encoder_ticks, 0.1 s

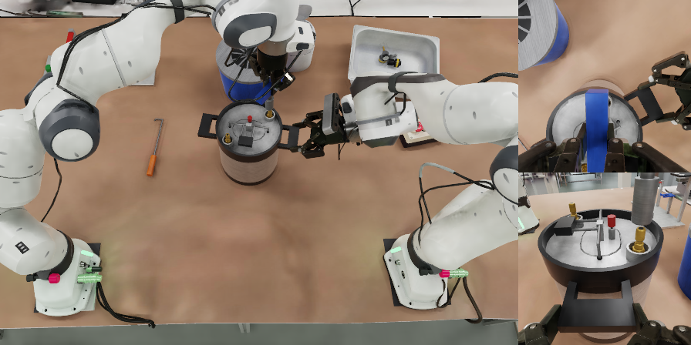R joints 41 -11 -3 -157 110 142 -141, 321 -153 190, 13 84 -53, 99 -16 0, 77. L joints -41 38 -31 -59 19 91 -27, 389 -81 344, 0 0 -100, -63 -78 0, 23. Camera -288 -23 1250, 42 -2 -91, -2 -100 2
2514,1928,2009,259,3304,3660,442,77,1582,2481,1697,1375,2260,3084,1744,23

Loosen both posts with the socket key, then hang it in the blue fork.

2514,1928,2009,259,3304,3660,441,38,1577,2489,1697,1382,2264,3085,1743,0
